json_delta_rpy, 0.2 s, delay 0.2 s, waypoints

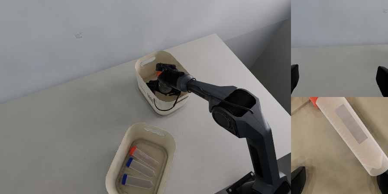R 504 -270 24, 28 -18 -94, -59 -81 -2, 91. L 182 295 265, 99 -3 -10, -4 -99 -10, 99. Camera 146 29 754, 44 -25 -86, -49 -87 0

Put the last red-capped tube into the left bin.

{"right": {"position": {"x": 0.4, "y": 8.9, "z": 0.0}, "rotation": {"roll": 6.5, "pitch": 5.9, "yaw": 0.0}, "grip": 0.60}, "left": {"position": {"x": 0.0, "y": 0.0, "z": 0.2}}}
